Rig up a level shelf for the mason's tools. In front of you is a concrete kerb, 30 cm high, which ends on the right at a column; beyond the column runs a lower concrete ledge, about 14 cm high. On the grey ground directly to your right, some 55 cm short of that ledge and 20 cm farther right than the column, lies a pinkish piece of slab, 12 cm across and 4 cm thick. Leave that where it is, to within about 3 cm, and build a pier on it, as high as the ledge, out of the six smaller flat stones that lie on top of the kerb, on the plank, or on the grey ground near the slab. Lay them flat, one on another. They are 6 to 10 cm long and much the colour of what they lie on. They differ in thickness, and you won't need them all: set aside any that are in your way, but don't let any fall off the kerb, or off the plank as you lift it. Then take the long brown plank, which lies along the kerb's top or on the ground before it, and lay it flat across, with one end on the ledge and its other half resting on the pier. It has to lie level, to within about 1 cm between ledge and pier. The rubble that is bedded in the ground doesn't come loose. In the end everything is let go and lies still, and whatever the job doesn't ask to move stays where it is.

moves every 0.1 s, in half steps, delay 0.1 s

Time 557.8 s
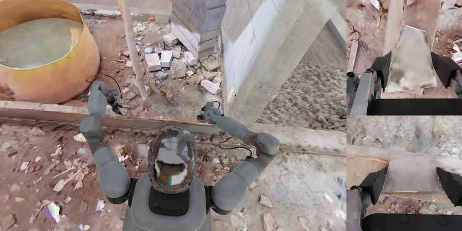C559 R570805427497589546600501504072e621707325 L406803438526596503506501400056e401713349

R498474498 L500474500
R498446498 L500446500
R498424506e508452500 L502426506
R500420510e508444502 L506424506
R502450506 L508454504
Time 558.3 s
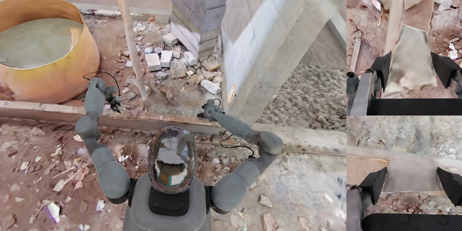C559 R570796426497589546600502504072e622702324 L405794438526597502507501400056e398710348

R504482502 L506482504
L506498502
L504498502
L504498502
L504498502
L504498502
hold
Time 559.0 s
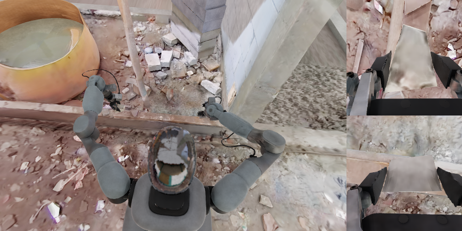C559 R570792426497589546600501504072e623699323 L405790438526597503506501400056e396708347

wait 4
R510500476 L522496498500490500490
R520502450 L544494496500482500490
R534506414500502500490 L570492492500480500490
R538510390498504500490e552482418 L582490492500474500490
R544514374e552482404 L584490492500474498490
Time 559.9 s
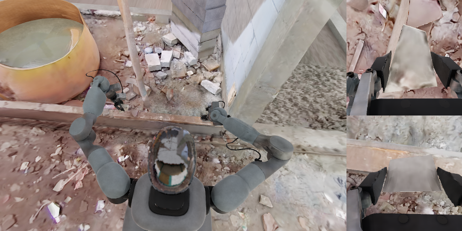C559 R578792412499589546600501501072e630697311 L417788438525597507525501403056e392708344

R544514374498504500490 L578492490500476498490e484490488
R546516374500506500490 L572494492500478500490e488486494
R544520374498506500490 L564494492500480502490
R549526372498506502490 L556494492500482500490
R548526376498508502490 L546498492500486500490
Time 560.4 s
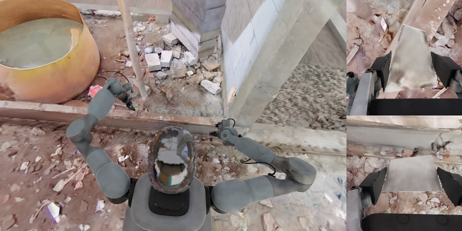C559 R590794385502588547600500497072e640695286 L434786436524596512544500410056e390705342

R552532376498510502490 L520498494500486506490
R550534378498510502490 L512502494500488506490
R556536378496512502490 L518502494500490504490
R556538380498512502490 L524500496500488502490e530436516
R558540382498514502490 L528498496500488502490e536436518
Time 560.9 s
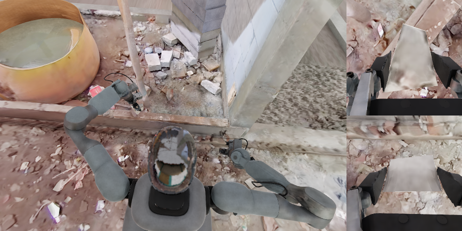C559 R607802353506588547599500487072e640689254 L444786435523596516556500417056e395681346

R558546378496516502490 L530498496500488504490
R562546382498516502490e474448438 L534502496500486504490
R564548384498516502490e478446456 L542502494500484502490
R572552384496516498490 L546500494500484500490
R574554386496518498490 L548500494500482500490
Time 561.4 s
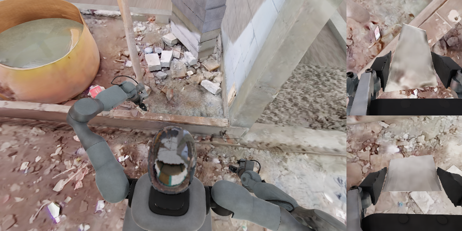C559 R621811327511588546597502475072e634680237 L453786434520596519567501425056e403670350

R572556386496520500490 L552502494500480502490e556460518
R574556386496520500490 L558502494500478502490e558466518
R574558386496518500490 L564502496500476502490
R576560388496520500490e510496524 L568504494500474500490
R578560388496520500490e516504536 L580506492500472500490
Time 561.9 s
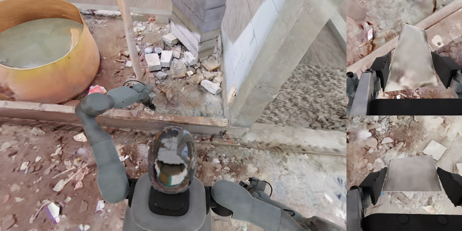C559 R641826299519588543590502456072e633677235 L470786433514596523583501444056e418663355

R576562390496518498490 L586508490500472500490e576484522
R578562388496518498490 L590508492500470500490e582488522
R576560388496518500490 L582508496500468502490
R578558392496518498490 L582510498500468500490
R578558392496518498490 L584512496500470500490
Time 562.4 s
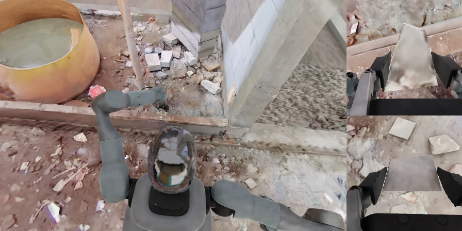C559 R659840273526588539580502440071e637684248 L492788430506597525596501471057e432666361

R572554396496514498490 L580512498502470500490e512582526
R574550400496512498490 L578512500502472498490e492616528
R564542414494506496490e502608616 L570512496498474494490
R554540418494504496490e492590544 L562508500500478496490
R524524448 L534502504502488498490
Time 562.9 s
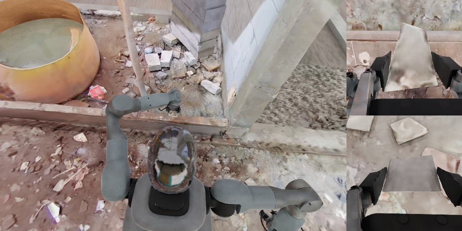C559 R672851255531588535572502430071e641701271 L509791429500596526600502493057e438681365

R510506484 L512502502e502522502
L494500506e494512500
hold
hold
hold
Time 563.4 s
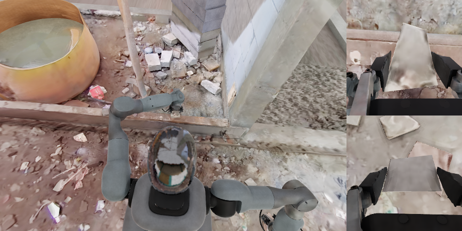C559 R674853251532589534572501430071e641707272 L512791429500596527600501496057e439686366

hold
R518514492 L498524500
R536528488 L498548496
R550540486 L496556494e492568500
R556544486e486552476 L498548496e490576498
R544532488e490534470 L502530498
R544532490 L502514500
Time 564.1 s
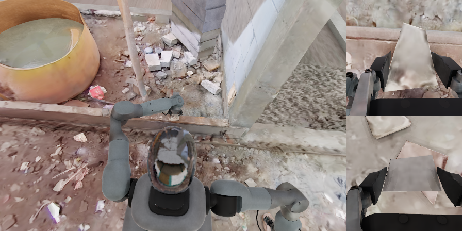C559 R683861248531589533572501430071e638717270 L511801428500596527600501496057e438697366

R542546490 L500508502e494538496
R530552496 L502504500500500500525e492544494
R524546498 L502504496498498500525
R514538498 L502498500500500500522
R510536500 L500500498498500500509
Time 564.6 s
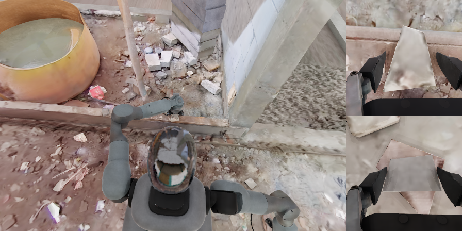C559 R689874246531589534572501431071e633729263 L511802429500596527600501497079e437703365

R508524500 L500486498e490520496
R508512500e494506476 L500468500e486518496
R508502500500500498521e500494476 L504452498
R508498500500504498521 L504442496
R506498498500502498519 L502444500
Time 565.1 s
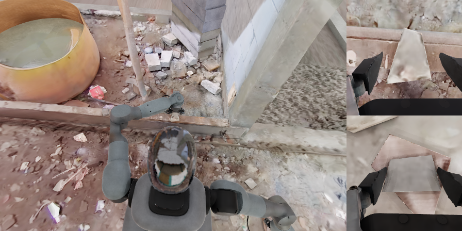C559 R690877246532589534572501431084e631732258 L511794429500597526600501497080e435704365

R502496498500500500508 L502454500e490494498
R500482500e512470486 L500478496e494506498
R500466500e522452484 L502496496
R506456500 L498504496
R498462500
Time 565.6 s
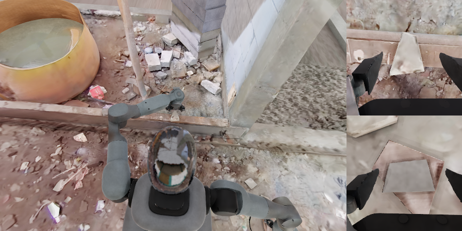C559 R691872246532589534572500431092e634727257 L512788429500596527600501497080e434702365

R492470500
R496476502
R498486500e506478490
R498488500e504480488
R500486500
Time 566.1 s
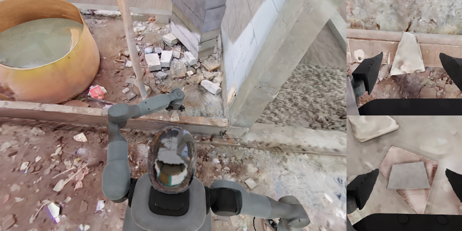C559 R690866246531589534572501431092e637719257 L511788429500596526600501497080e434702365

R500484500
R500486500
R500486500
R498488500
R498494500
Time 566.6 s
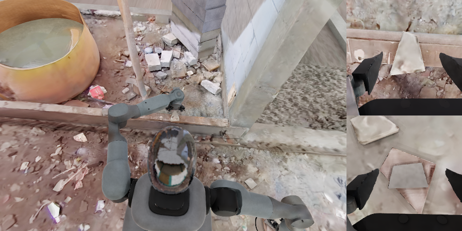C559 R691862246532589534572501431092e638715257 L511788429500596526600501497080e433702365

hold
hold
hold
R500500508500510500500 L486500500502510500500
R500498516500520500500 L472500502502520500500
R498498532500530502500 L454500504502526500500
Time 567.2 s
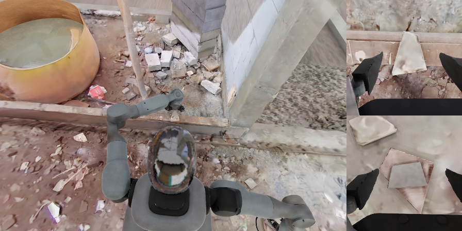C559 R691862247534589531567500426092e639713258 L508788429502596527599501489080e429701364

R496498538500536502500 L448496504504532500500
R494500548502540502500 L446498502504530500505
R492502548502542504500 L452498500504528498505
R492504554502542504500 L456498500502528498505e474376492
R496504554502542504500 L444494506504528502500e490368490
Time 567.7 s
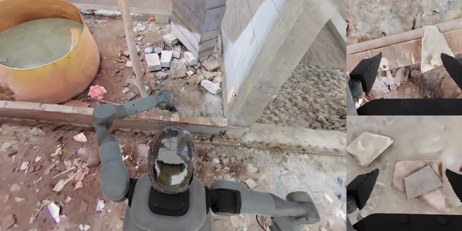C559 R690862253541590517539499408092e640707260 L498788429511596527594499465084e417694360

R494506558502540506500 L434496510506528504500
R496506556502538504500e500498492 L434500504502528502500
R498508556502534502500e496508484 L434502502502528500500e482444480
R496514550502532504500 L430496508504530500500
R496518548502532506500 L424500504502532500500
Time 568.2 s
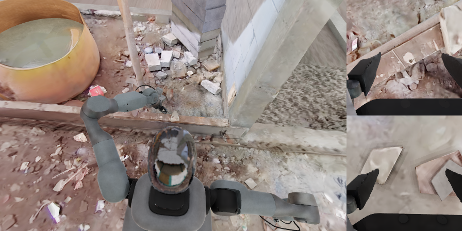C559 R688864265542591502505500400092e640707259 L483787431519595527580501440085e413672356

R502514550504532504500 L422500504502532498500
R504520556504534504500 L414498508504532498506e476472478
R500528562502536506500 L406498510502532498506e486468482
R502528564504530506500 L390498512502536500505
R506524560506524504500 L380500516504536498500
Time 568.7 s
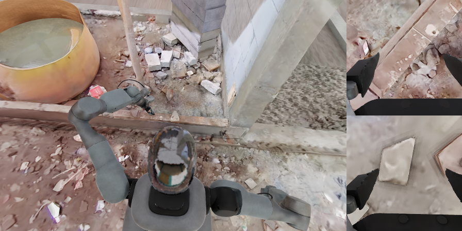C559 R685870279535593490473500404092e636718255 L460788431530593519553500415090e404669350

R508512530502514502500e480546488 L372502513504534498500
R504504514e484528480 L372502513502532498500
L392504514502522500500
L412502516502514500500e482532496
L456498508500508500500e488522498
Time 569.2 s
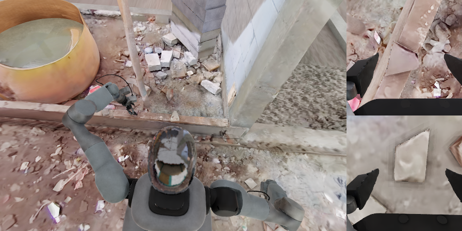C559 R686872284533594489467501405092e633726254 L433789433536593511529501404091e399672348

Re494508488 L484498508
Re494508488 L504496504
hold
hold
hold
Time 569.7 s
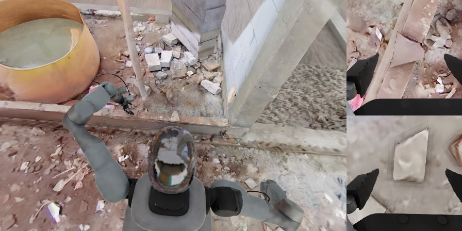C559 R686872283533594489467500406092e633727253 L431789434536593512529501404091e398674348

hold
hold
hold
hold
hold
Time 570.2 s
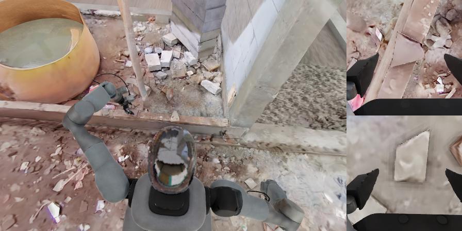C559 R686872284533594489467501405092e632729253 L431789434536593512529501404091e398674348

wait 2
R508522496500504500500
R516544494500506500500
R518554494500506500500
R520552494500506498500e458574514
R520544494e458568516
R510542494502506500500
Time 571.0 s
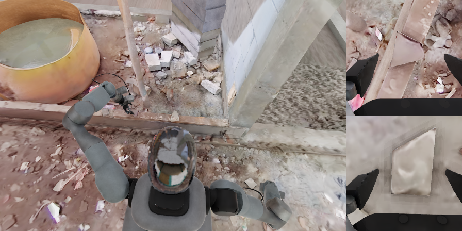C559 R689885282532594487465500406092e626741256 L431789434536593512529501404091e398674348

R512520498502504498460
R510504502502502498460
R506500502500500500460
R502500502500500500460
R502500500500500500460
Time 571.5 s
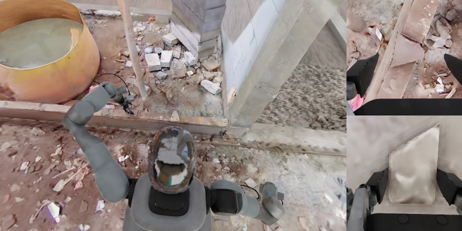C559 R690887282532594488463501407063e623746259 L431789434536593512529501404091e398674348

R500500500500500500460
R502500500500500498460
R502480502
R500462502
R506436504
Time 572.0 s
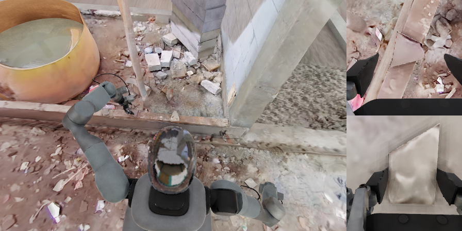C559 R689884281532594487463500407063e624743256 L431789434536593512529501404091e398674348

R508422508
R504430508e520450456
R500444508e508466460
R498470510
R504486508
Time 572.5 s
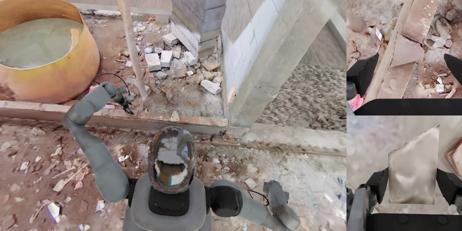C559 R690871281533594487463500407063e629733248 L431789434536593512529501404091e398674348

R504494506
R504496504
R506496506
R506496506
R504496504
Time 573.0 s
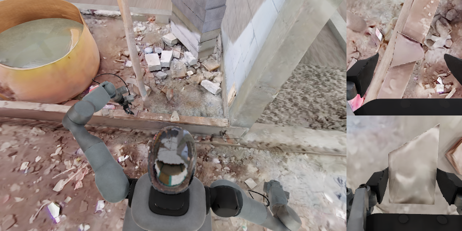C559 R690870282533594488463500407063e629732247 L431789434536593512529501404091e398674348

R504498502
R502498500
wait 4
R496492474
R492486448500498500490
R488478408498496500490
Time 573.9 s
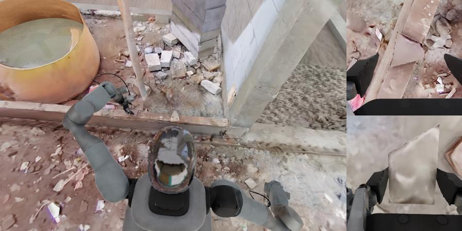C559 R690868277533594488464501407063e629728243 L431789434536593512529501404091e398674348

R482474386500494500490e490446422
R481474374498494500490e478454412
R477478374
R482482398
R486488420498498502490e472484446
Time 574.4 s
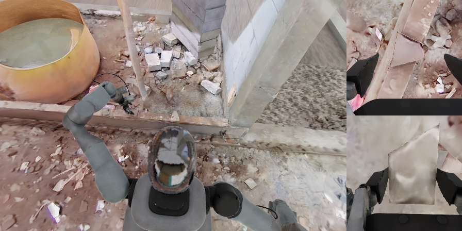C559 R687863251534593489466501406063e628717229 L431789434536593512529501404091e398674348

R490496460e476502462
R494500484
hold
hold
hold
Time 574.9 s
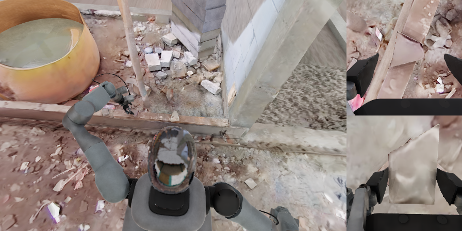C559 R685861244533594489467500406063e624717223 L431789434536593512529501404091e398674348

hold
R498524500
R498548500
R498556496
R502552492e480556508
R502532494e484538504
R500518496
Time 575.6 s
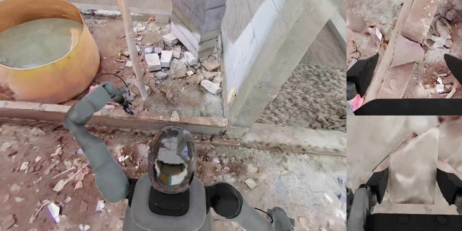C559 R685873244533594489467501405063e622725225 L431789434536593512529501404091e398674348

R502506496500500500527
R500502498500500500527
R500500496500500500524
R500498496500500500510
R500482498
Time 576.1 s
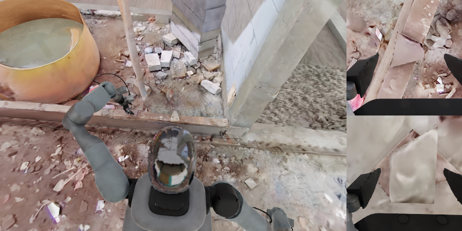C559 R685873244533594489467501406089e622725225 L431789434536593512529501404091e398674348

R498468500
R498450500
R496442498
R498448498
R496458500e494470478
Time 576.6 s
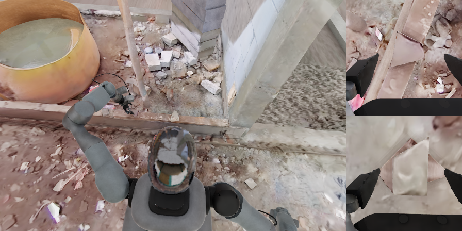C559 R686862244533594490467501406089e623717222 L431789434536593512529501404091e398674348

R494478498e490490482
R494494500
R494502498
R496502496
R496502496
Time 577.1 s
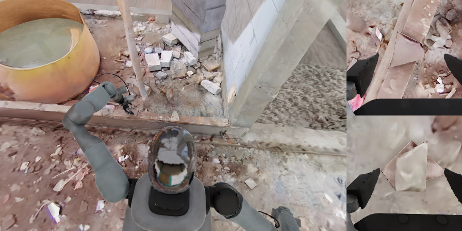C559 R686858244533594490467501406089e623713219 L431789434536593512529501404091e398674348

R496502496
R496502496
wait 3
R488492516500496500500
R476486530500492498500
R460472562500482498500
R444462584500476500500
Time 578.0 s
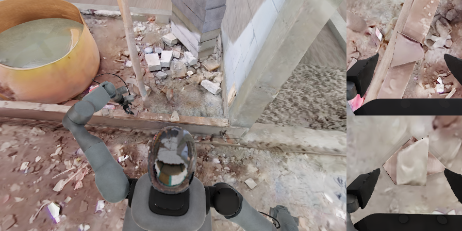C559 R682856247534593490471500404089e623712219 L431789434536593512529501404091e398674348

R432454604502472500500
R424452608502470498500e506474502
R420452610500470498500e506482504
R420452610502470500500
R422450612502470500500
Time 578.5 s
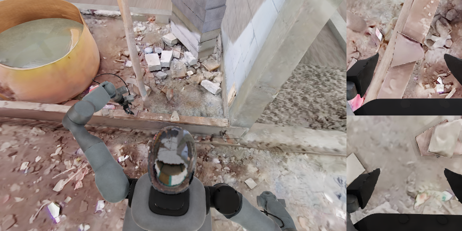C559 R666845271538593498495500400089e626704221 L431789434536593512529501404091e398674348

R422450608502470500500
R420450610502470500500
R422450606502470498500e520498534
R422450610502468498500e520502538
R420452610504470500500
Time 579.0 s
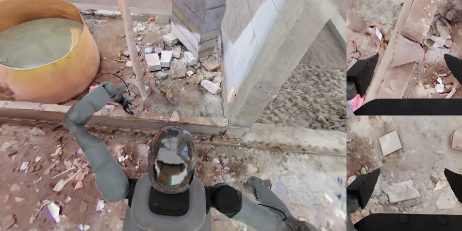C559 R647831299538592509524499403089e632700232 L431789434536593512529501404091e398674348

R420450610504470500500
R422450604502470500500
R424450606502470498500
R424450606502470498500
R424450606502468498500e523432652
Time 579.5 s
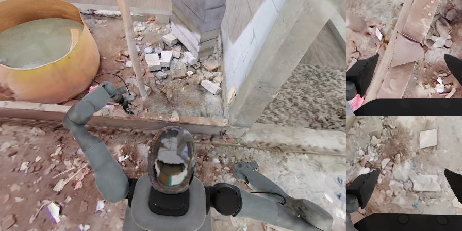C559 R630820323536591519546501411089e639696250 L431789434536593512529501404091e398674348

R426450604502468498500
R428448604502468498500
R428448606502468498500
R424450606504470498500
R424452606504470498500
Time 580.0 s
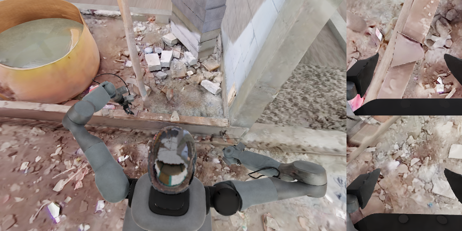C559 R612807349530591529568500427089e639680285 L431789434536593512529501404091e398674348

R422454604504470498496
R422454606504470498500
R418456604504472498500
R418458604504472498500
R412462600504472498500e462500568
